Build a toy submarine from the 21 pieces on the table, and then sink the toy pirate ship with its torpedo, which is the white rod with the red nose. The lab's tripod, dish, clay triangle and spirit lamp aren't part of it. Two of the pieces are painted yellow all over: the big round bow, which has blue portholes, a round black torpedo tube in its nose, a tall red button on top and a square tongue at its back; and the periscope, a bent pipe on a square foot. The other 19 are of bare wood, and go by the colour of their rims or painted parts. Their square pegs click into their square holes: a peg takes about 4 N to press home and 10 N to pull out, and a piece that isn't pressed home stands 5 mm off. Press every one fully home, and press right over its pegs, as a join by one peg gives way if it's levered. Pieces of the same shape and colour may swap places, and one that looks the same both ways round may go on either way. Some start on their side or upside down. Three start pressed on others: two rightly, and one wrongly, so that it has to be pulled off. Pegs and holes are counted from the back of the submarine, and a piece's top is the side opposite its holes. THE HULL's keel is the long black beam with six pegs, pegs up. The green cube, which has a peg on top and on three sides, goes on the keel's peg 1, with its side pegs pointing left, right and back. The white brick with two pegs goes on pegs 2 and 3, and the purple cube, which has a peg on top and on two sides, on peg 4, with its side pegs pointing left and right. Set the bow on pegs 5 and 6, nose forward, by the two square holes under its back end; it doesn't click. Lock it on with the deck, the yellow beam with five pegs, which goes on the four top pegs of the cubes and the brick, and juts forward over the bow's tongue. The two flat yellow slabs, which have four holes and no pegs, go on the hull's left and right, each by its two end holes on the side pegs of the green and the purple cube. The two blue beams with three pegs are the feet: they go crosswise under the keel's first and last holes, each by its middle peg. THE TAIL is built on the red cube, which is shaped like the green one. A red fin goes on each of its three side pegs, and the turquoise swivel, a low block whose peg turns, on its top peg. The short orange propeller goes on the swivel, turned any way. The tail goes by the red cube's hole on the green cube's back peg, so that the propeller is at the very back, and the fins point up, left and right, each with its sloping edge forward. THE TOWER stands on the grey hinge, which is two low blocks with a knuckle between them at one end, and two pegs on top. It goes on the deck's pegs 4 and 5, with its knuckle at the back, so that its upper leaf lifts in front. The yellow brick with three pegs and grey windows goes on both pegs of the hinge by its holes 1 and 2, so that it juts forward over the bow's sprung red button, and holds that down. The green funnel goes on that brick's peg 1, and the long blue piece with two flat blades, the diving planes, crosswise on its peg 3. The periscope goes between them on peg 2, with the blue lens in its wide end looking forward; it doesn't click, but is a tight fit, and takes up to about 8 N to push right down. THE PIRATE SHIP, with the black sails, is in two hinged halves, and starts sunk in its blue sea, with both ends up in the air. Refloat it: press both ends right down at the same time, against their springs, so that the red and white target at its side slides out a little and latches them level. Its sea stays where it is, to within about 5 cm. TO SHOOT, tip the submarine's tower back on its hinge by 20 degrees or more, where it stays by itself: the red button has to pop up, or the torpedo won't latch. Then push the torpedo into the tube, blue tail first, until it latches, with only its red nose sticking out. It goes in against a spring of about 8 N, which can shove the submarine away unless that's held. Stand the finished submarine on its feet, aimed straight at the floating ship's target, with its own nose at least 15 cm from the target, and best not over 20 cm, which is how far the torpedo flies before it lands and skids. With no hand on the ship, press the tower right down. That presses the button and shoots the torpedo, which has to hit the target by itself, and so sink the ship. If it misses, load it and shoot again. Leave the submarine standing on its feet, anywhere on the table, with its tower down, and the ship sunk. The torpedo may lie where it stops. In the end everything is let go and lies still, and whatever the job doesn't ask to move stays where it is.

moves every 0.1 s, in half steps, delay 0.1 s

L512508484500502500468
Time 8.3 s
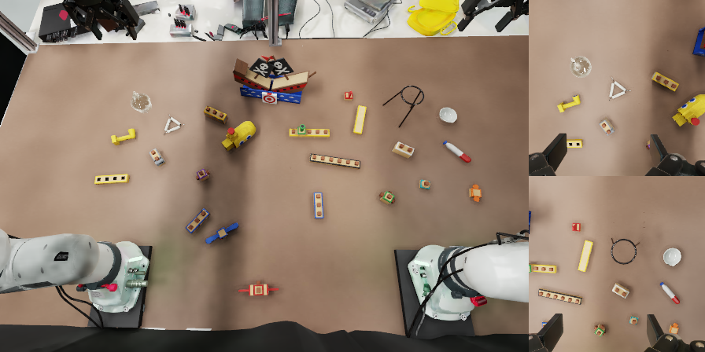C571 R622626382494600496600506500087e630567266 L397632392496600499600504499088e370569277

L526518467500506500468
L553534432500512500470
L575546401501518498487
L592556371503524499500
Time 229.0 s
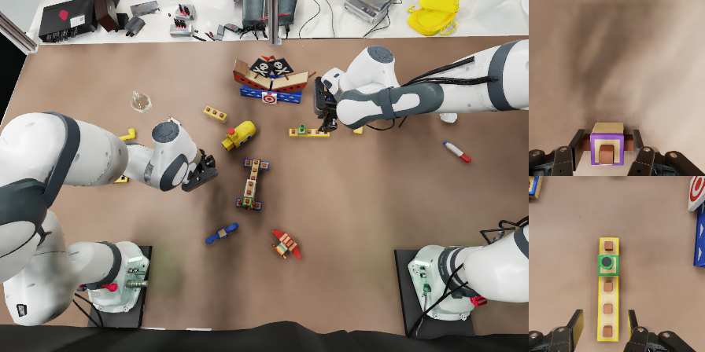C571 R542717373474596501504500600050e617584297 L430735330500600499413500451054e397575275

L499502502502500501460
L499502502502500501460
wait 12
L499480502
L499458502
L526422500502508501490
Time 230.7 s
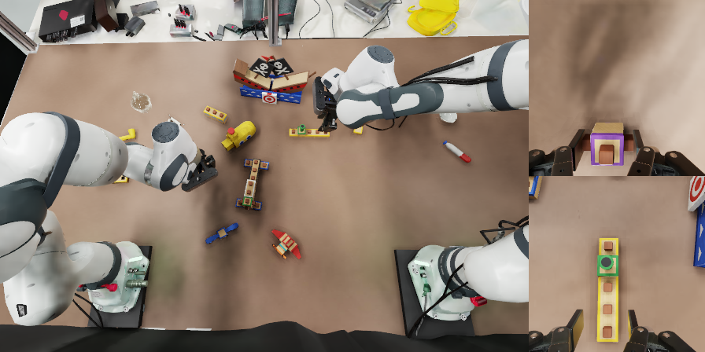C571 R542717373474596501504500600050e617585297 L430735330500600500413500451054e397574275

L556388491500516500490
L607378478497538498490
L641380469495556497490
L658400468494570498490
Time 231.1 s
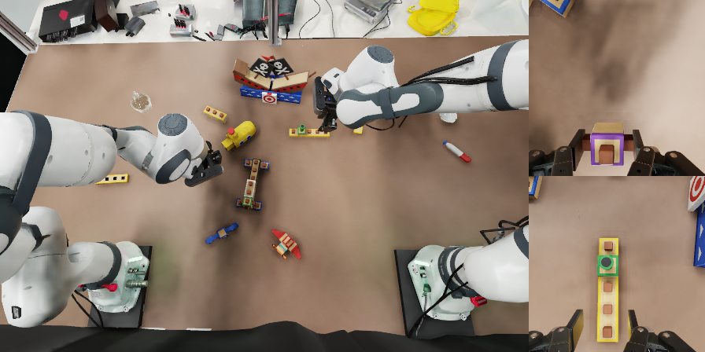C571 R542717373474596501504500600050e617585297 L440724332500600501407500462054e393571271

L662420473496580502490
L650442477498574503490
L638458484498566506490
L609490489500546507490
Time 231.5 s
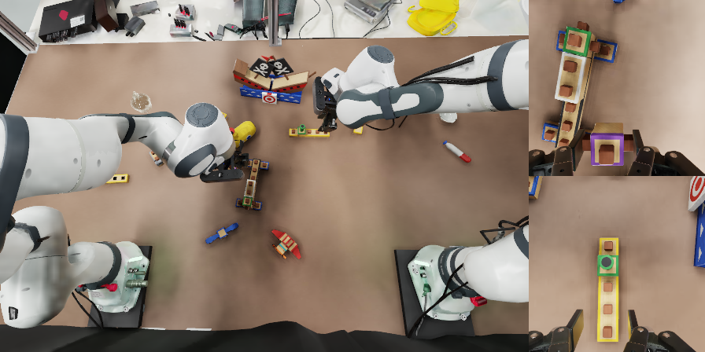C571 R542717373474596501504500600050e617585297 L465711327503600500400503499054e393571267

L585514490500530507490
L548534492498516506490
L520542491497508505490
L505526496
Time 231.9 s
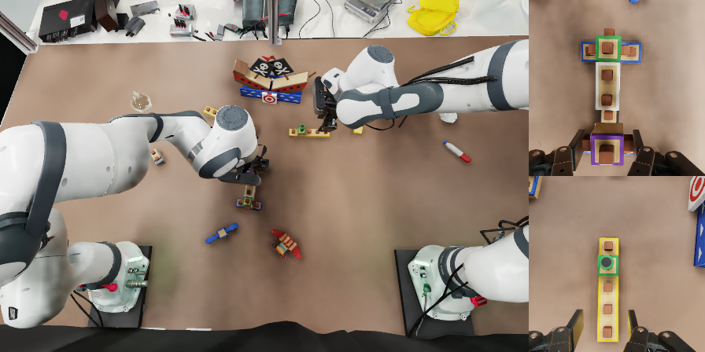C571 R542717373474596501504500600050e617585297 L478713325501600500401501516054e402575268

L500508500
L502492501
L502486501
L502484501
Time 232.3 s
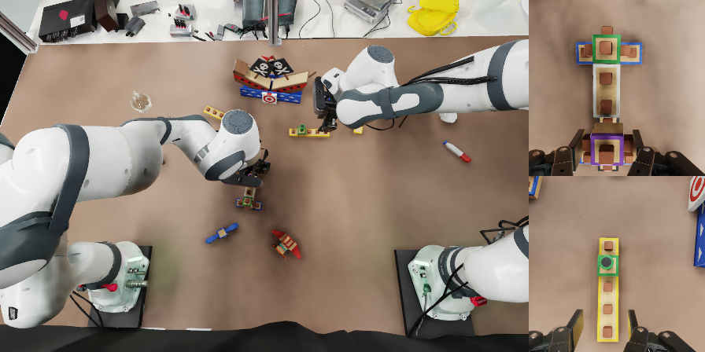C571 R542717373474596501504500600050e617585297 L478718325499600499401499517054e405577269

L500486500
L498486499
L497488498
L495490497
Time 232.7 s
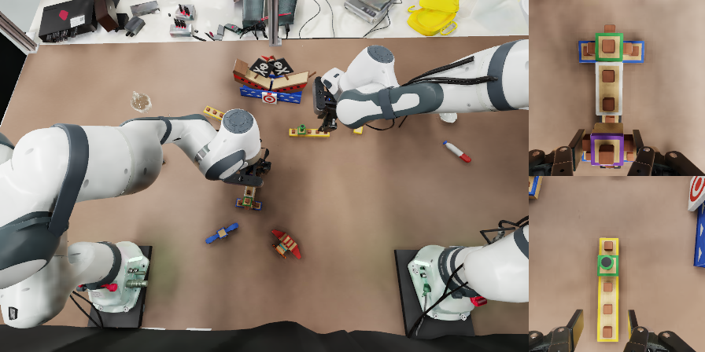C571 R542717373474596501504500600050e617585297 L479717325500600499401500517054e405577269

L495490497
L493494496
L490496496
L490500496
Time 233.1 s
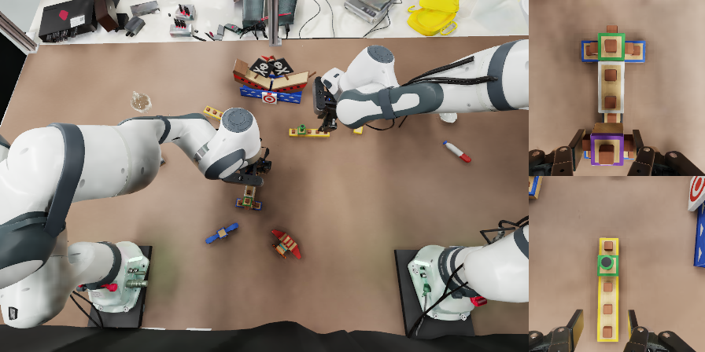C571 R542717373474596501504500600050e617585297 L479716326500600499401500517054e405576269

L493502496
L495502497
L496502495
L498502496
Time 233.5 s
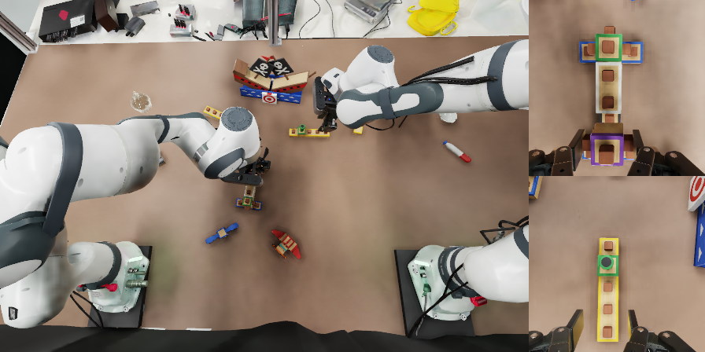C571 R542717373474596501504500600050e617585297 L478715326500600499401500517054e404576269

hold
hold
hold
hold
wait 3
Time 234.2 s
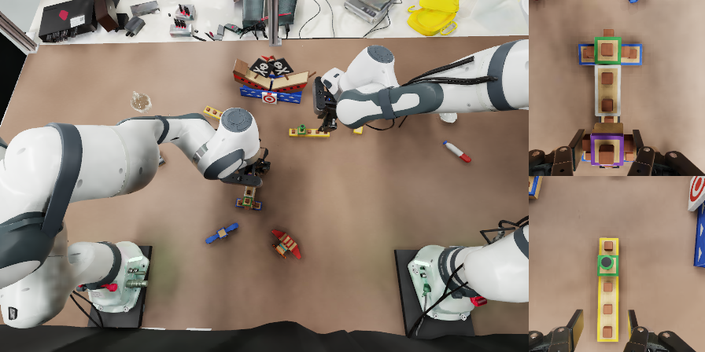C571 R542717373474596501504500600050e617585297 L478716325499600498401500517054e404576269

Le500500500
L499500502e500500500
Le500500500
Le500500500
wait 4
L503510499
L503520499
L504526498
L506532499
L509534501500502500490
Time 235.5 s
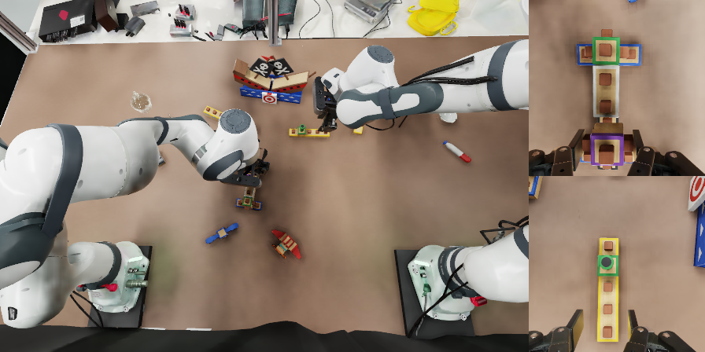C571 R542717373474596501504500600050e617585297 L477716325500600499401500516054e404576268

L511534502
L511534502
L510532499
L511528498
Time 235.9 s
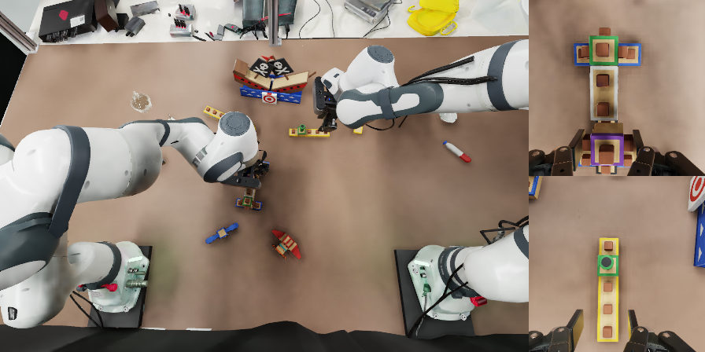C571 R542717373474596501504500600050e617585297 L477719325500600499401500517054e406577269

L511526498
L511524498
L511524498
L509524496
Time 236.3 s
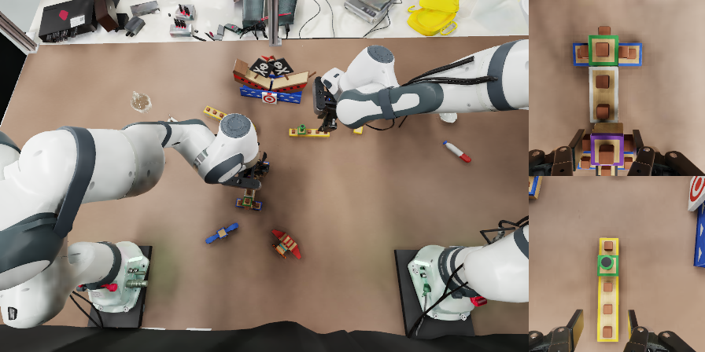C571 R542717373474596501504500600050e617585297 L477720324500600499401500517054e406577269

L509524496
L509524496
L511522498
L510522499
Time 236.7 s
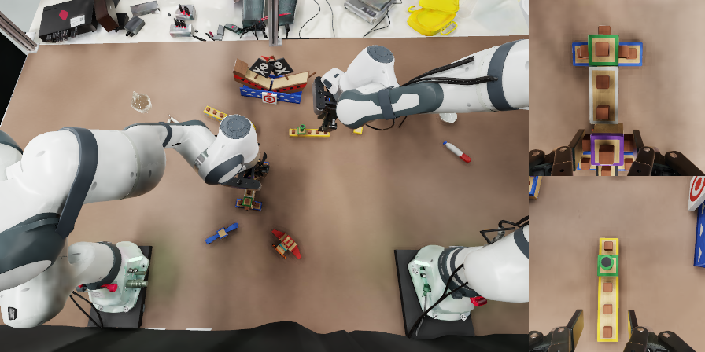C571 R542717373474596501504500600050e617585297 L477721324500600499401500517054e407578269

L510522499
L510522499
L510522499
L508518503
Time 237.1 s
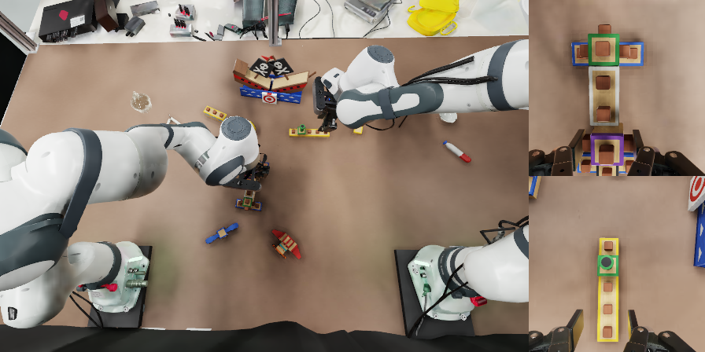C571 R542717373474596501504500600050e617585297 L477722323500600499401500517054e408578269

L507510504
L506504509
L508500510
L506502509
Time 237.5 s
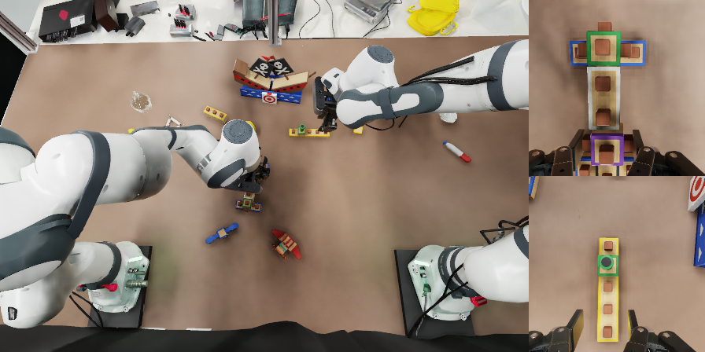C571 R542717373474596501504500600050e617585297 L477724323500600499402500517054e409579269

L506502509
L506502509
L506504509
L506506509
L506510509
L503512507
L501516506
L500518504
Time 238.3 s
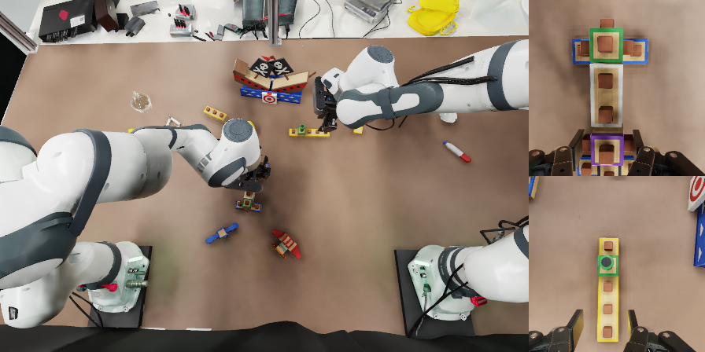C571 R542717373474596501504500600050e617585297 L478724323500600499402501517054e409579270

L498520503
L498526503
L496532502500500504490
L494536501
L493542500501500506490
L491548499500500507490
L491552499500500507490
L489558498500500507490
L488564497501500510490
L488564497500500507490
L487564499501500506490
L487564499498500506490
L487564499496500507490
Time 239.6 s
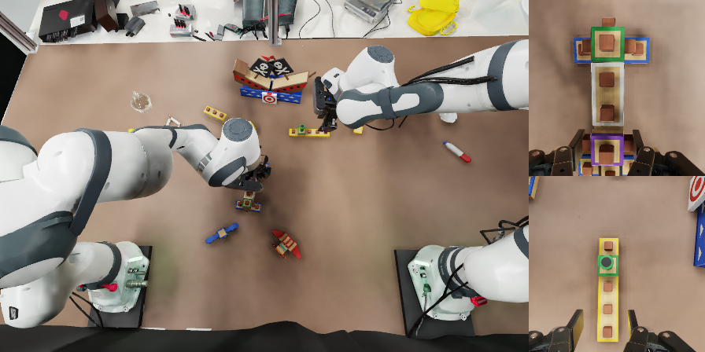C571 R542717373474596501504500600050e617585297 L479724324501600498402501517054e409579270

L485564498496500510490
L486562496498500515490
L487562494500502514490
L485562493505502515490
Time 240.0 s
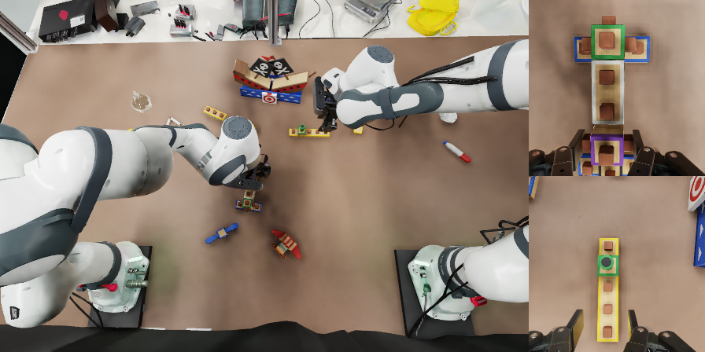C571 R542717373474596501504500600050e617585297 L479724324502600497401502517054e409580271

L485562493504502512490
L485562493504502509490
L485562493504500509490
L485562493504500509490
L485562493504500509490
L485562493504500509490
L485562493504500509490
L485562493504500509490
L485562493504500509490
L485562493504500509490
L489546495503500507490
L492530497502500504490
L497514498
L500500500500500500490
L500492500
L500486500
L500480500
L500474500
L499468502
L498464503
L497460505501500503490
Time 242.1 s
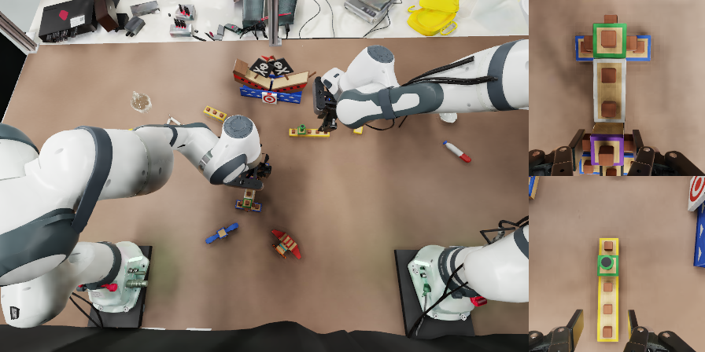C571 R542717373474596501504500600050e617585297 L479724324502600497402502517054e409580271

L494458506
L491456506501500506490
L487456509503500507490
L484462506503500507490
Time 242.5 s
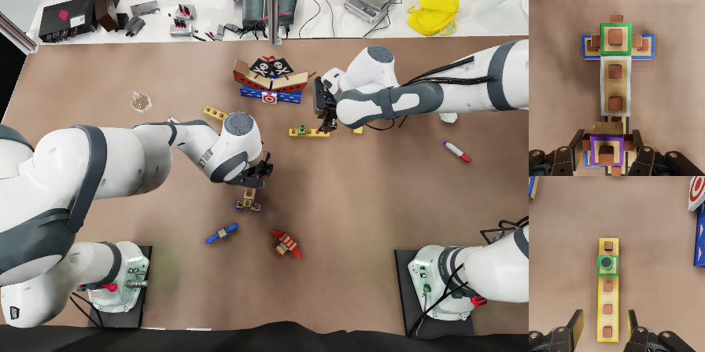C571 R542717373474596501504500600050e617585297 L481721325502600497402503518054e408579270

L483468504503498507490
L483474501503498507490
L484476499503498507490
L484476499503498507490
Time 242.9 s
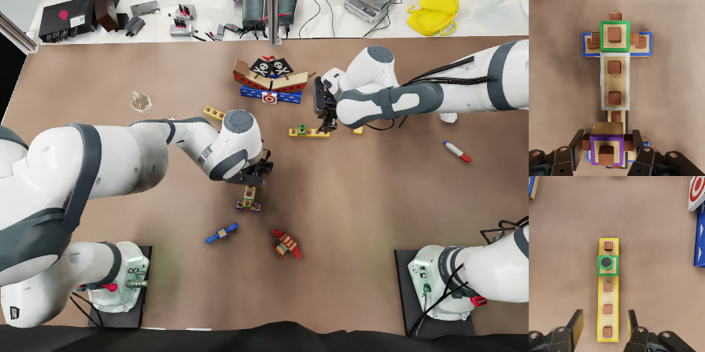C571 R542717373474596501504500600050e617585297 L481720326502600498402503518054e408578270

L485476498503498507490
L488478497
L492484497
L494492498
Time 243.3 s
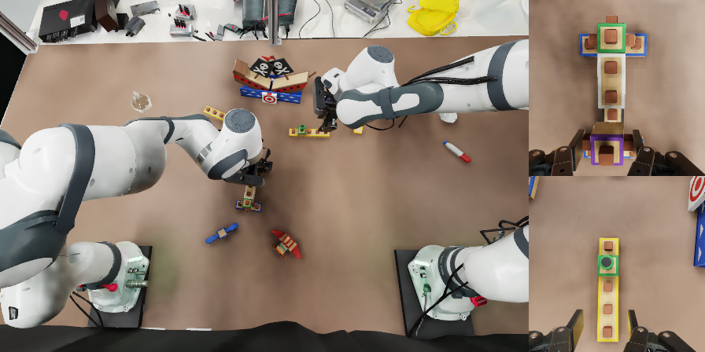C571 R542717373474596501504500600050e617585297 L480718326500600499402500518054e407578269

L494500498
L494506498
L495506497
L497506498
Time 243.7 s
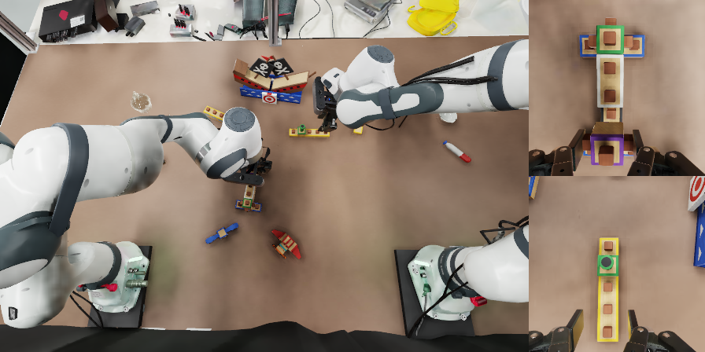C571 R542717373474596501504500600050e617585297 L479716326499600499402499517054e406577269

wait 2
L504500500
L504500500
L503500502
L503500502
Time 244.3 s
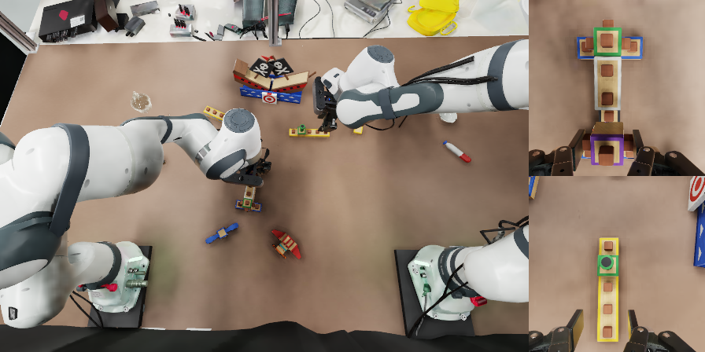C571 R542717373474596501504500600050e617585297 L478717326499600499402499518054e406577269

hold
hold
hold
hold
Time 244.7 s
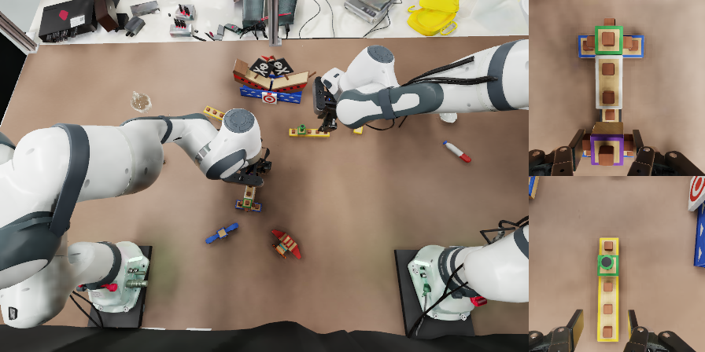C571 R542717373474596501504500600050e617585297 L479717326499600499402499518054e406577269

Le500500500
Le500500500
Le500500500
Le500500500
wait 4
L500508496504500498490
L499516490507500497490
L497522486509500496490
L496524483511500498490
L497522486508500498490
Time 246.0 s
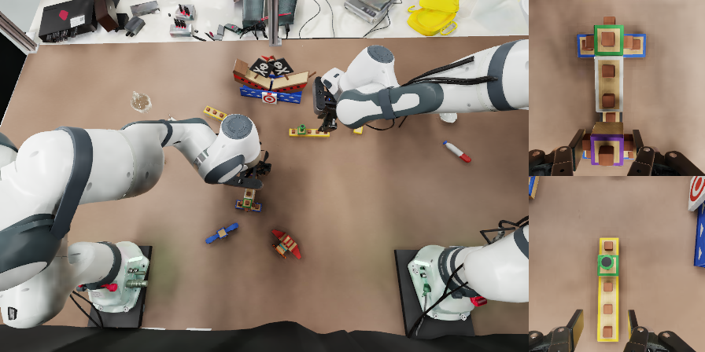C571 R542717373474596501504500600050e617585297 L479718325501600502402501518054e406577268

L498518492507500500490
L497516498
L496514502
L496514502
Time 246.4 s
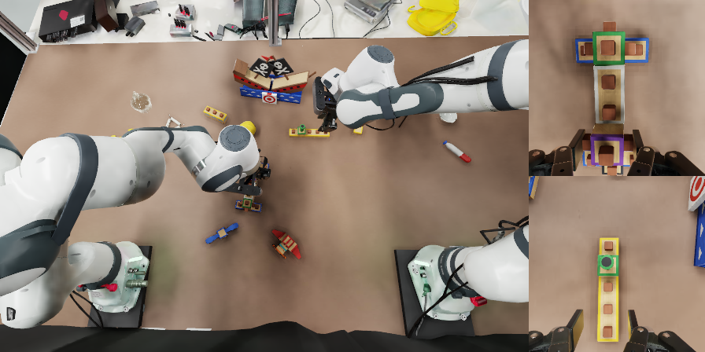C571 R542717373474596501504500600050e617585297 L479721323502600505402501519054e406577267

L497516501
L499516502
L499516502
L499516502
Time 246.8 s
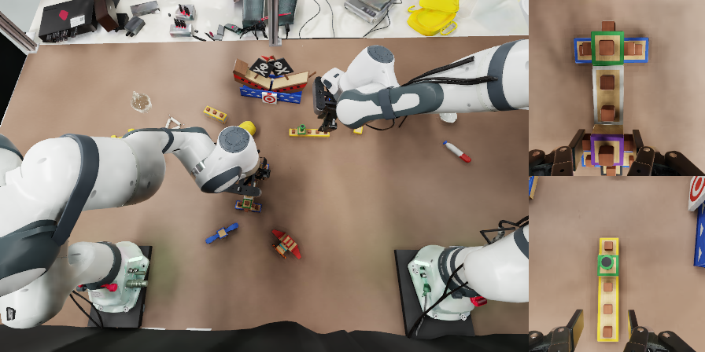C571 R542717373474596501504500600050e617585297 L479721322503600506402501519054e406577267

L501516503
L501516503
L501516503
L502514504
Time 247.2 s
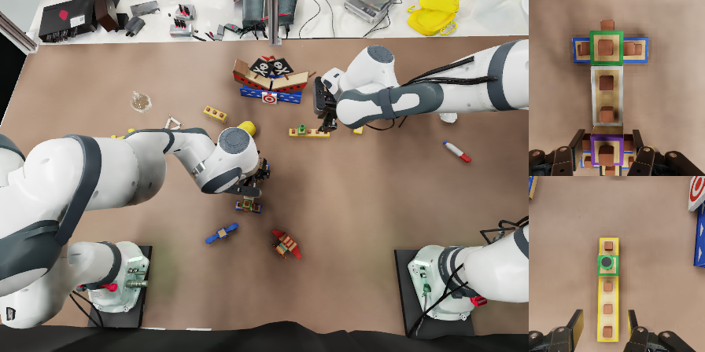C571 R542717373474596501504500600050e617585297 L478722322502600506402501519054e407577267

L502512504
L502510504
L502508504
L504508505
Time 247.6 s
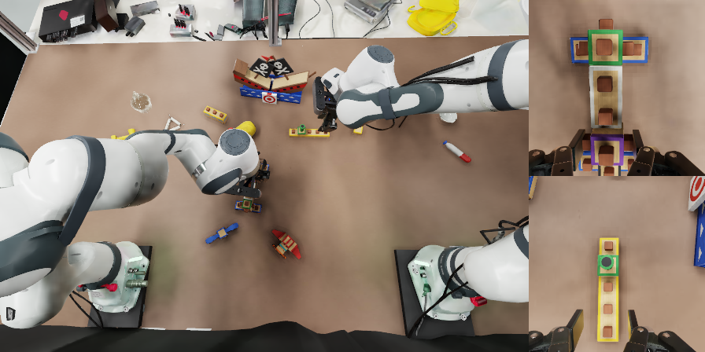C571 R542717373474596501504500600050e617585297 L478724322502600506402501518054e408578267

L504506505
L504504505
L504504505
L504504505
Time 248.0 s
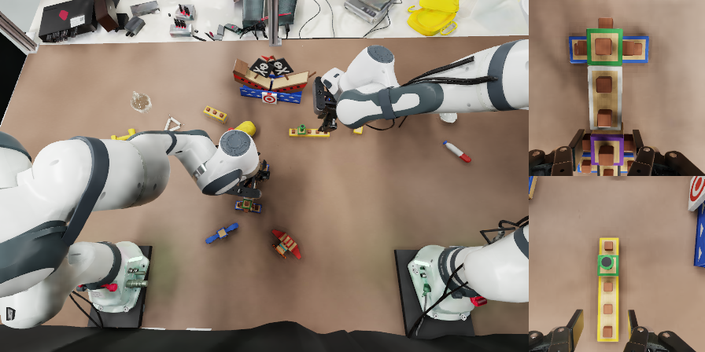C571 R542717373474596501504500600050e617585297 L478724322502600506402500518054e408578267

L504504505
L502506504
L502506504
L501508503
L499512502
L499514502
L499518502
L499520502
L499522502
L497524501
L498520499
